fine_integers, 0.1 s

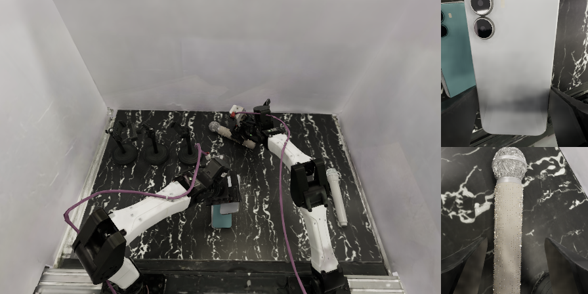R 607 -40 81, 55 68 -49, 83 -49 25, 62. L 258 -7 134, 37 -46 -81, -4 -88 48, 71. Camera -82 36 943, 57 -1 -82, 1 -100 2
60686,-4042,8111,-20528,-13803,-13883,6229,25756,-652,13388,25922,686,5130,7112

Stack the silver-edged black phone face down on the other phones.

60754,-3945,8399,-20429,-13786,-14026,6216,25006,1675,11418,28668,545,5927,3016
